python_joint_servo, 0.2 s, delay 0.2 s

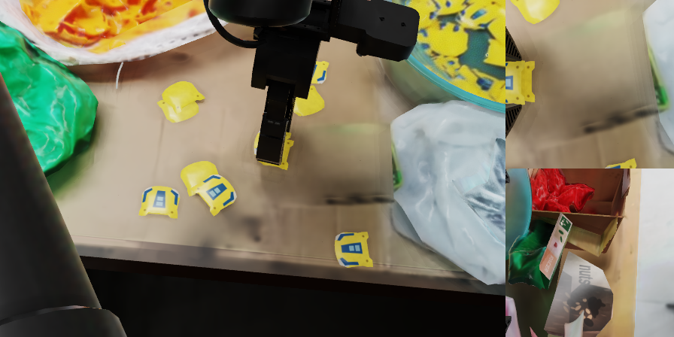R joints 3 -10 -34 -149 -7 66 43, 486 -338 286, 94 26 -24, 27 -96 1, 108. L joints 78 154 57 -92 36 41 -50, 466 113 27, 0 1 -100, -97 26 0, 40. Camera -10 199 702, 54 -7 -84, -4 -100 6
right.servo_j([0.057, -0.173, -0.591, -2.599, -0.129, 1.148, 0.744])
right.gripper.move(0.108)
left.servo_j([1.367, 2.683, 0.994, -1.613, 0.626, 0.717, -0.879])
left.gripper.move(0.040)

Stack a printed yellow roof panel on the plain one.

left.servo_j([1.368, 2.686, 1.000, -1.607, 0.626, 0.715, -0.885])
left.gripper.move(0.029)
